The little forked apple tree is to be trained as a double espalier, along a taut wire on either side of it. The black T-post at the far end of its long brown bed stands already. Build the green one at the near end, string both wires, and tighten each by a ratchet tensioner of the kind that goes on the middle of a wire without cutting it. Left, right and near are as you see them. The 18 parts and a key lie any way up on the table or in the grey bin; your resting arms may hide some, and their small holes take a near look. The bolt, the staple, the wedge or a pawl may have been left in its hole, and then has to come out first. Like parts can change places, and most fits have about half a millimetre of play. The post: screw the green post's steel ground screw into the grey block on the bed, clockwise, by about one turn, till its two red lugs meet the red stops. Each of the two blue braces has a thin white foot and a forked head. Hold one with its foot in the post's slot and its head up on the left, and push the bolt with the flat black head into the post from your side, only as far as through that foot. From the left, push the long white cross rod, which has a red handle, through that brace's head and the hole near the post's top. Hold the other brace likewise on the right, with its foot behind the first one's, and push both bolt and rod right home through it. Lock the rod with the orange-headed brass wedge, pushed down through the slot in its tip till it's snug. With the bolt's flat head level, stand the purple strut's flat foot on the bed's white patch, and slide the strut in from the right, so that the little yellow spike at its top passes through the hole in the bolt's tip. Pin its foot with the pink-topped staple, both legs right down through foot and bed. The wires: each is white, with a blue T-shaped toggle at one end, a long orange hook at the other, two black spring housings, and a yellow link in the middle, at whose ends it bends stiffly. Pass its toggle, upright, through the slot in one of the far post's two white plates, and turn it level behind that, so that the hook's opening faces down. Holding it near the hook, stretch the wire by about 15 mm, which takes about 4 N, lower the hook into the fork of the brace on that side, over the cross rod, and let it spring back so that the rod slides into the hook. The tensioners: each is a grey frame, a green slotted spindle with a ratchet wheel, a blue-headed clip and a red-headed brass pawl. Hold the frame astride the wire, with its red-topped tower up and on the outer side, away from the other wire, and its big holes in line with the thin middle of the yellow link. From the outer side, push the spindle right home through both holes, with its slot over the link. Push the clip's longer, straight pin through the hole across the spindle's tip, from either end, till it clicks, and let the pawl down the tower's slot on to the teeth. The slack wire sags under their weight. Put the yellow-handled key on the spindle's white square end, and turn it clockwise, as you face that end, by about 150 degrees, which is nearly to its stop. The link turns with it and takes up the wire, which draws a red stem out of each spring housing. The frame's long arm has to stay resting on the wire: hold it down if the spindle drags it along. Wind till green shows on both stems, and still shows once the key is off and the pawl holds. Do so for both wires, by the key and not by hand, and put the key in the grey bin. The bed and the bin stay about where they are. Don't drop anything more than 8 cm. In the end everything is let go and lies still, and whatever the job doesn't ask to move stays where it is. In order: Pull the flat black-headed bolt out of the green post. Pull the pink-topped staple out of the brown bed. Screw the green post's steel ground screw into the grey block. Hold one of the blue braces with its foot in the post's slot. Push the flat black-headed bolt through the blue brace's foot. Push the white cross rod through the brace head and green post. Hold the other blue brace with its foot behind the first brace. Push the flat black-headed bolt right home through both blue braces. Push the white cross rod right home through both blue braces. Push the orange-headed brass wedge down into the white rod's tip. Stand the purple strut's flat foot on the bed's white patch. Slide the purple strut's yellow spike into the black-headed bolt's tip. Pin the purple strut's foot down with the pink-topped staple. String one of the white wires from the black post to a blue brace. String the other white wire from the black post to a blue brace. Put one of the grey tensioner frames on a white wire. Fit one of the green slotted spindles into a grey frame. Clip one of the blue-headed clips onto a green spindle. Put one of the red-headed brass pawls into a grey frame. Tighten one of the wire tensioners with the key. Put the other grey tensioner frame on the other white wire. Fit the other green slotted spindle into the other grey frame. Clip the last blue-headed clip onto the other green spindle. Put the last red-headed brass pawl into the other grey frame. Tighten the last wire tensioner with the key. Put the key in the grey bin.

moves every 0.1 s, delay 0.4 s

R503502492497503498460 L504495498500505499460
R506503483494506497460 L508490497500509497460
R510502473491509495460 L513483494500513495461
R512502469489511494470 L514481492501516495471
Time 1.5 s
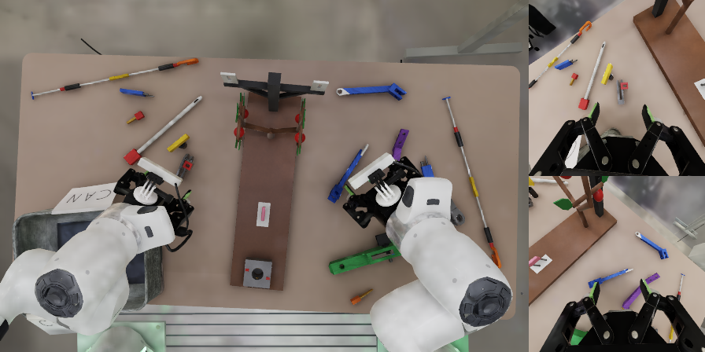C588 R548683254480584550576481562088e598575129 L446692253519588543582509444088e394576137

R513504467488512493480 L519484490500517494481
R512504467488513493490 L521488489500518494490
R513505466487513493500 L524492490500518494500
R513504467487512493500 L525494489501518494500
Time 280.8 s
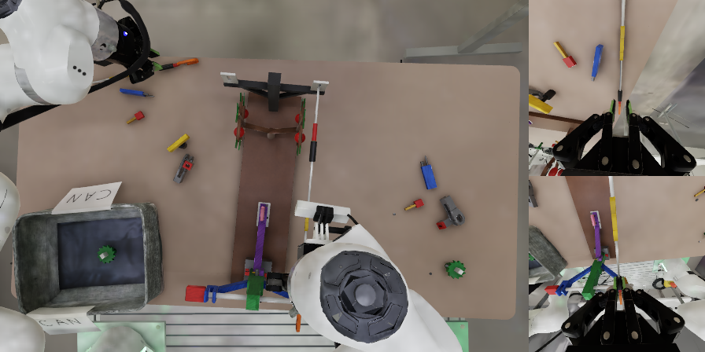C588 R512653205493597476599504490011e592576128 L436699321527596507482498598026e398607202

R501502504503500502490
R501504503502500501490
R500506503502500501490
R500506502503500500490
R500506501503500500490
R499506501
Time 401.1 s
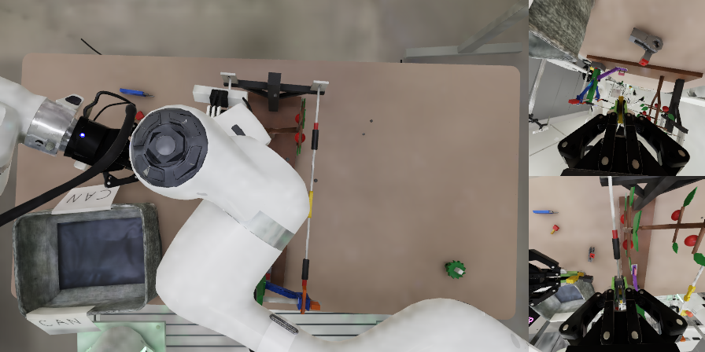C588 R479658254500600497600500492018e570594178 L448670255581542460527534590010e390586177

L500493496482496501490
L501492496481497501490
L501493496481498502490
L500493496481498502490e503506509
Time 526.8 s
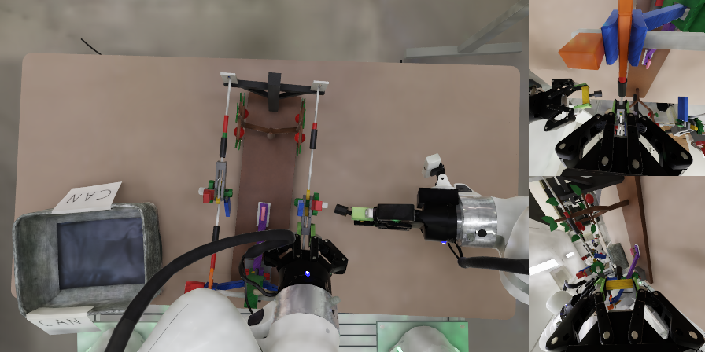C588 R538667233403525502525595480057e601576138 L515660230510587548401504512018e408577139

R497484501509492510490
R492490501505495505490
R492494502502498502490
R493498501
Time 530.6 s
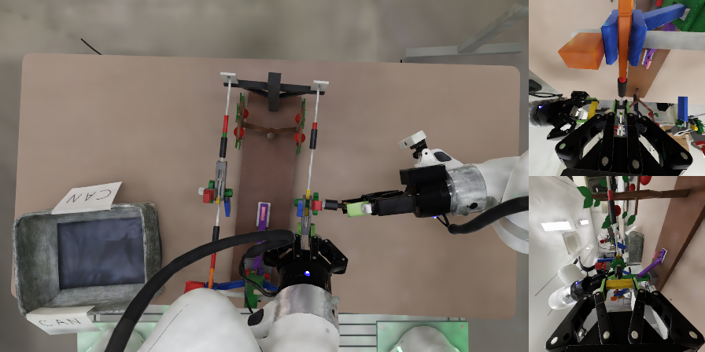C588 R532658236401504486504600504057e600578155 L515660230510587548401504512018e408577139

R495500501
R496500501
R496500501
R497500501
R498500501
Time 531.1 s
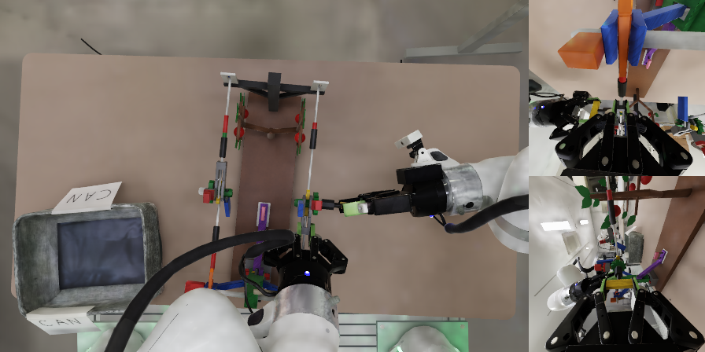C588 R530659237401504486504600504057e599578155 L515660230510587548401504512018e408577139

R498500501
R498500501
R498500501
R498500501
R498500501
R498500501
R498500501
R498500501
R498500500
R498500500
R498500500
R498500501492500501490 L500497499495500500490
R498499501484500502490 L500495499489500501490
R498499502481500503490 L500495500487500501490
R499499503482500502490 L501496500490500502490
R499498503482500502490 L501497499493500501490
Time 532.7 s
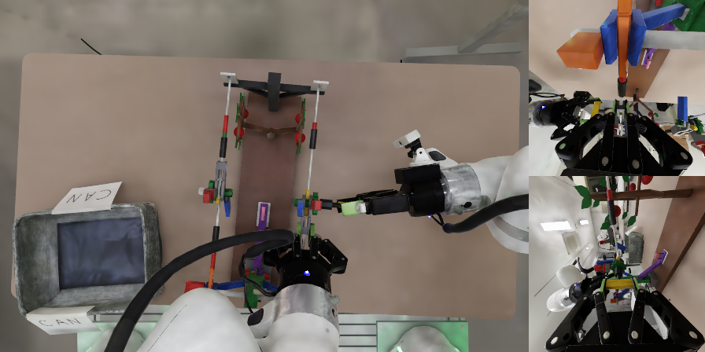C588 R529659237401504486504600500057e599578156 L515660230510588547401504512018e408577140

R499498502482500502490 L500496499493500502490
R499498502482500503490 L500496499492500502490
R499498503482500503490 L500495499492499502490
R499496503482501503490 L500495500493500501490
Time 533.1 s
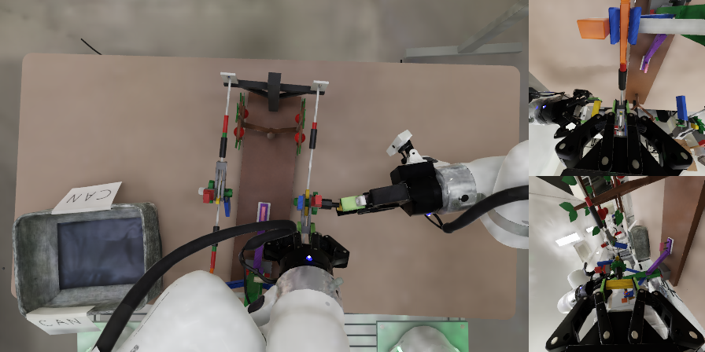C588 R529658237401495486499596472057e599580160 L515658230508594534401504512018e410577144

R499497503482501502490 L500496499494500501490
R499497502481501502490 L500496499494500502490
R499496502481500503490 L500495499494500502490
R499496503482501503490 L500496499494500502490
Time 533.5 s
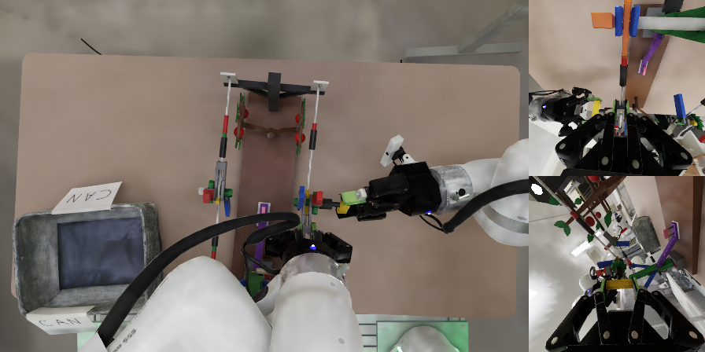C588 R529657238402487489495585447057e599581163 L515656230506597525401503511018e411578147

R499497503482501502490 L500497499495500501490
R499496502482501502490 L499497498496500501490
R499495502482501502490 L499496498496500501490
R499495502482501502490 L499496497497500501490
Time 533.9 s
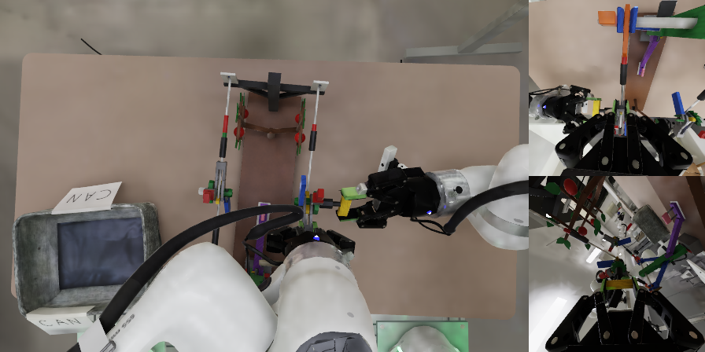C588 R530656238402480494491564424057e599581163 L515654231503598518401501511018e413579151

R499496503482502502490 L499497498497500502490
R499497503481502502490 L499498498
R499497503481501502490 L499498497
R499496504482501501490 L499498497
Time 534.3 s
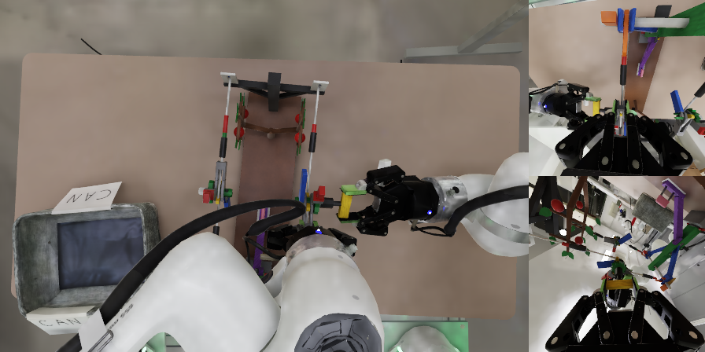C588 R530655238403476500489544411057e599580163 L515653231502599515401501511018e414579153

R499496504482501501490 L499498497500500500490
R499496504481501501490 L499498497501500500490
R499496504481501502490 L499499496502500500490
R499497505482501501490 L499500496503499500490
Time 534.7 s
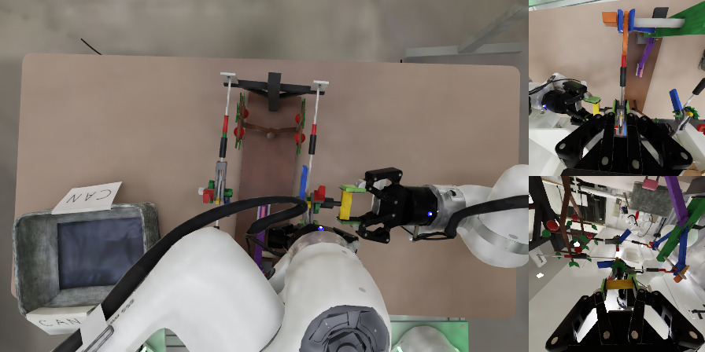C588 R530654239404473508487515402057e599579159 L515652232502599514401500512018e414580154

R499498504482501501490 L499500496503499500490
R499498504481501501490 L499500496503500500490
R499499504481501501490 L499501495503500500490
R499501504482501501490 L499502495503499500490
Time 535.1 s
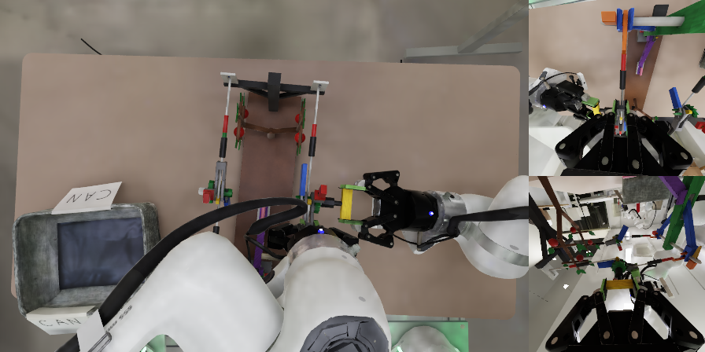C588 R530654239405473515487490401057e599578155 L515651232502598518401500512018e414579153

R499501505482501501490 L499502495503499500490
R499501505481502501490 L499501495503499500490
R499501504481502500490 L499501495504499500490
R499501504481501500490 L499501495505500500490
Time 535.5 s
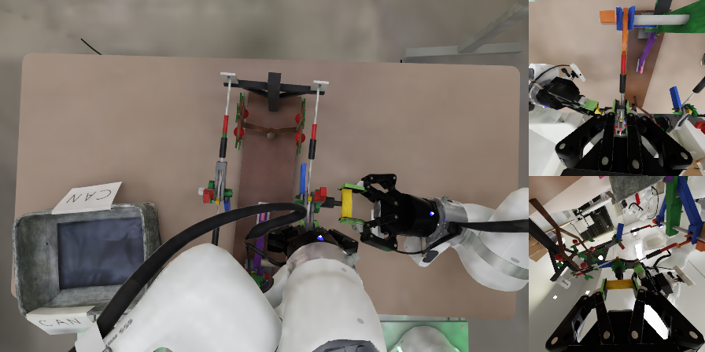C588 R530653240406475522489460409057e599577149 L515652232503597523401500512018e412579150

R499502504481501501490 L499501495505500500490
R499503504482501501490 L499502496506499499490
R499503503482501500490 L499502496507499499490
R498503502481500500490 L499502496508500499490
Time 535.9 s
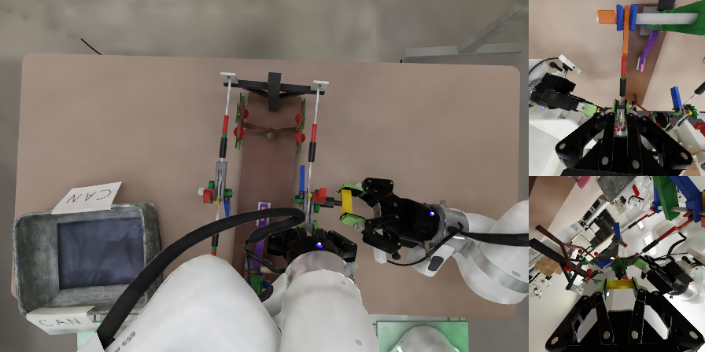C588 R530653240407479529490439421057e599576144 L515652231503596529401500512018e412578148

R499503502481500500490 L499502496509500499490
R499503502481501501490 L499502496509499499490
R499503502481501501490 L499503496510499500490
R498502501490501500490 L499501497505499500490
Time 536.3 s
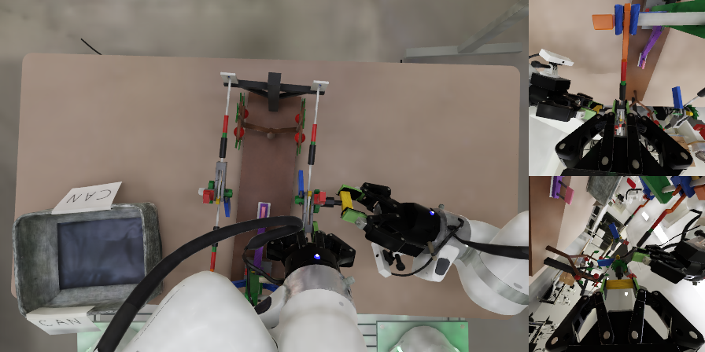C588 R530653241407484533493420441057e599575138 L515654231505592538401500512018e410577144

R498500501497500499490e505500498 L499499497
R498499501e505500501 L500498498
R498499501 L500499498
R499499501 L500499498
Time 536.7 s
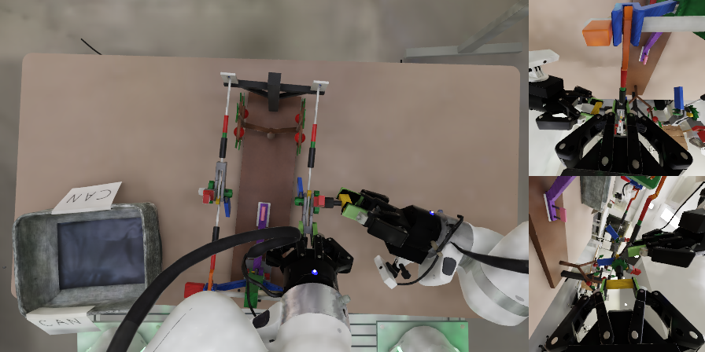C588 R530655241408490537494408460057e599575133 L515655231506587549401500512018e409577140

R499499501 L500499498
R499499501 L500499498
R499499501 L500499498
R499499501 L500499498
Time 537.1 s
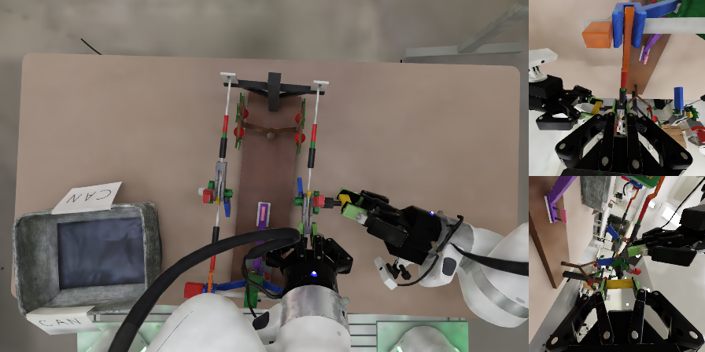C588 R530655241408490537494408460057e600575134 L515655231506587548401500511018e409577140

R499499501 L500499498
R499499501 L500499498
R499499501 L500499498
R499499501 L500499498
R499500501507500499490 L500501498
R499502501515500499490 L500503498
R501503501511499500490 L500503498
R502503501503499500490 L500502498
R504500500 L499501498
R506499500 L499500498
R506500500 L499500498
R505500501 L498501498
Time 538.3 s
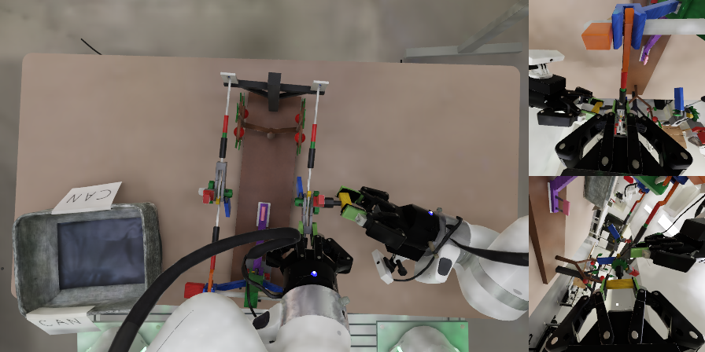C588 R530655241407486535493415448057e600575137 L515656231506587548401500511018e409577140

R505500501 L498501499
R505500501 L498500499
R505500501 L498500499
R505499501 L498500499
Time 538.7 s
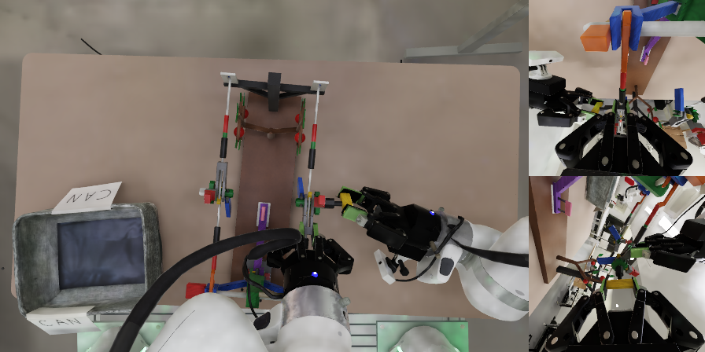C588 R530655241407487535492415448057e600575136 L515655230506587548401501511018e409577140

R504499501 L498500499
R502500501 L498500499
L498500499
L498501500
L498501500
L498500500
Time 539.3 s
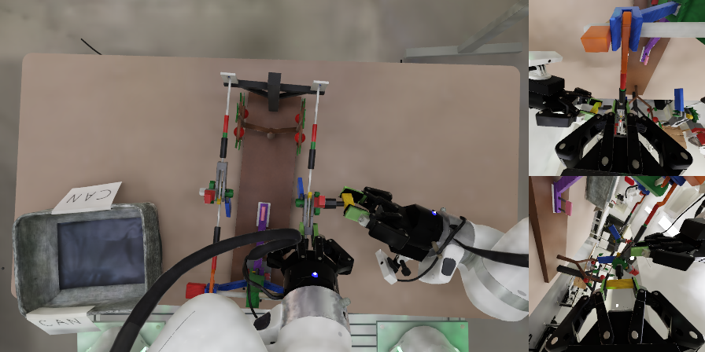C588 R531655241407487535492415448057e600575136 L515655230506587548401501511018e409577140

L498500500
R505500500 L498500500
R509500500 L498500500
R511500500 L498500500
R506500499 L498500500
R500500495 L498501500
R500500494 L498501500
R504499495 L498501500
R503498495 L498501500
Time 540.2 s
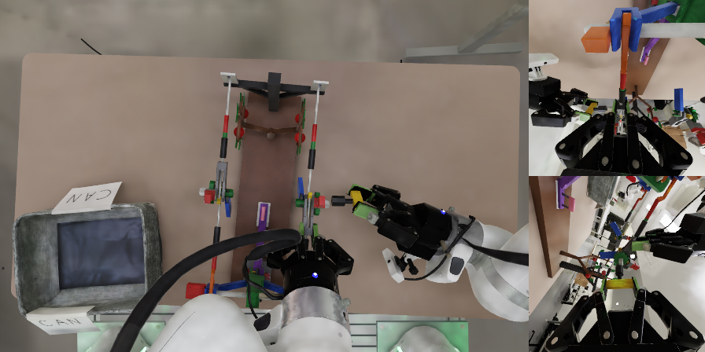C588 R536655242408488537491415449057e601575136 L515655230506587548401500511018e409577140

R499498495
R497499495
R496499495
R496499495
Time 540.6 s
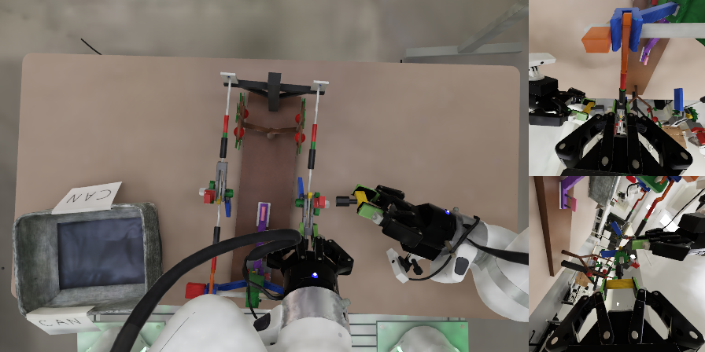C588 R538655242408488537491415449057e601575136 L515655230506587548401500511018e409577140

R496499495
R496499495
R498500497
R499499498
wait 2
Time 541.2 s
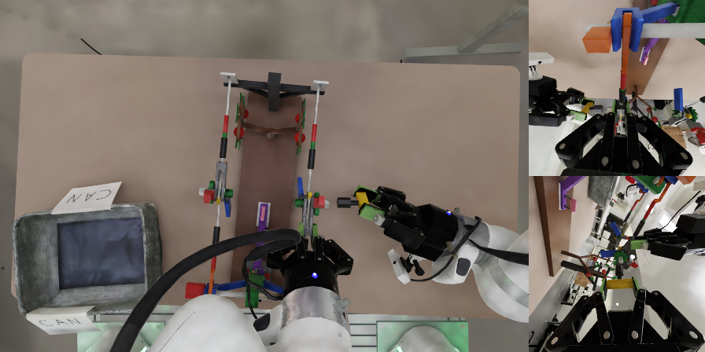C588 R537655241408487536492415449057e601575135 L515655230506587548401500511018e409577140

hold
hold
hold
L499501500500500500514
L499501500500500500513
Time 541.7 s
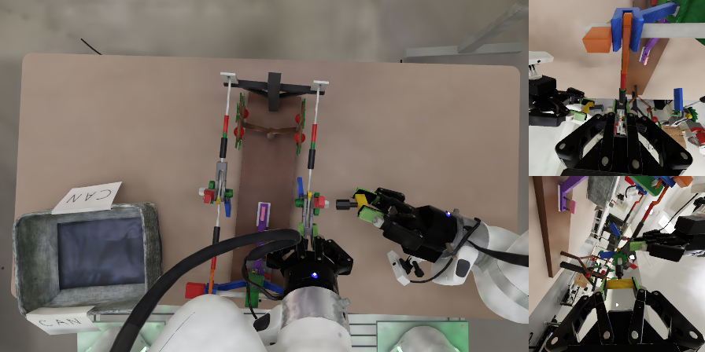C588 R537655240407487536492415448057e601575135 L515655230506587548401500511018e409577140

L499501500500500500513
L502498502501501499506
L502498502
L501500502
hold
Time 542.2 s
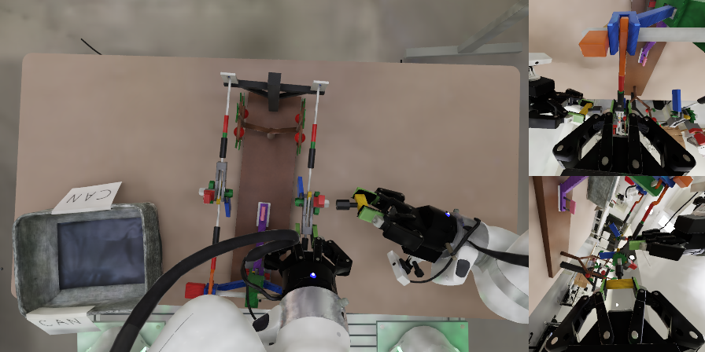C588 R537655240407487536492415448057e601575135 L514656230505588548401500511031e409577140

hold
hold
hold
hold
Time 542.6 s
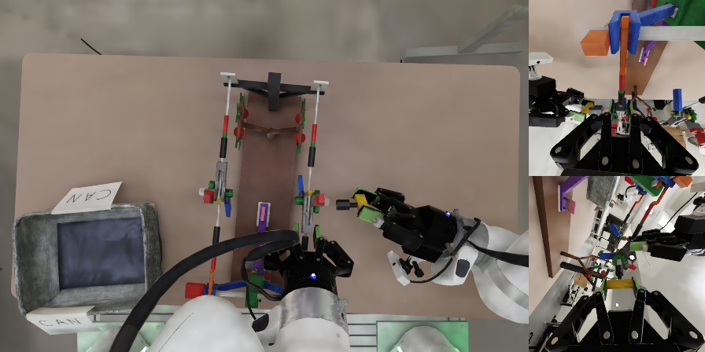C588 R537655240407487536492415448057e601575135 L515655230506587548401500511031e408577140

L500494497
L500487494
L500479489
L498476487
L499486492
L499497497
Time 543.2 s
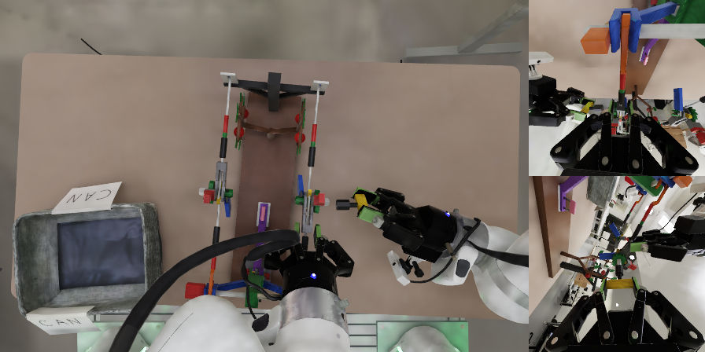C588 R537655240407487536492415448057e601575135 L515654230506587549401501512031e408577139

L500503500
hold
hold
hold
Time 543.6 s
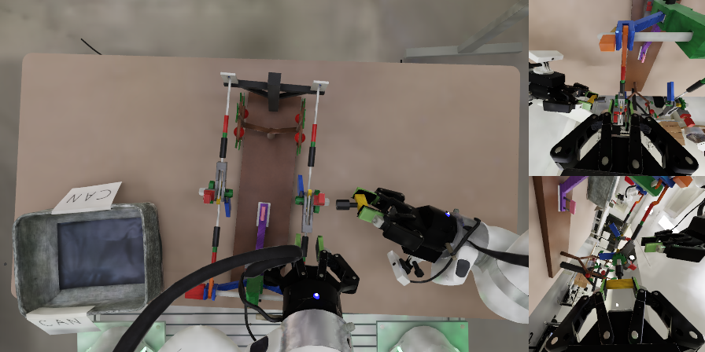C588 R537655240407487536492415448057e601575135 L514647226506587549401500512031e406576135

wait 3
L499496497499499500500
L498492496
L496491497497492498500
L494493499495485497500
L494496501494483497500
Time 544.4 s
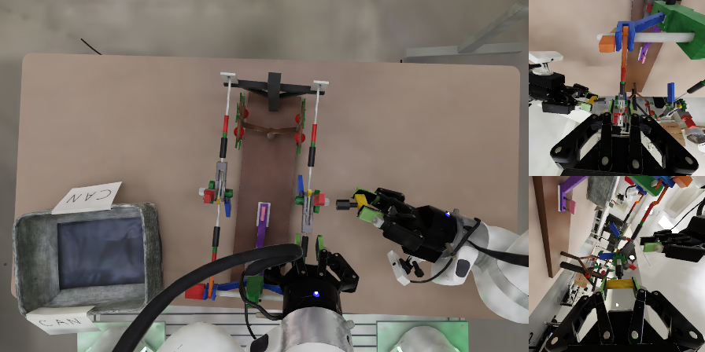C588 R537655240407487536492415448057e601575135 L514647226506588548401501511031e407576136

L496496501494483497500
L495496501494483497500
L494495501494482497500
L494496501494482497500
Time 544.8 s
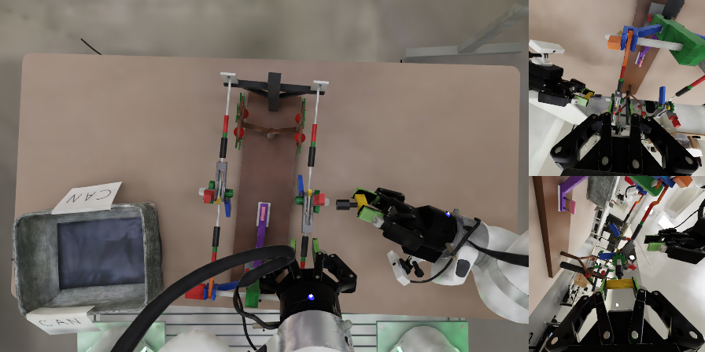C588 R537655240407487536492415448057e601575135 L512644225501590543400504493031e407577136

L495497501495482498500
L495497501495482498500
L495496501495482498500
L494496501495482498500
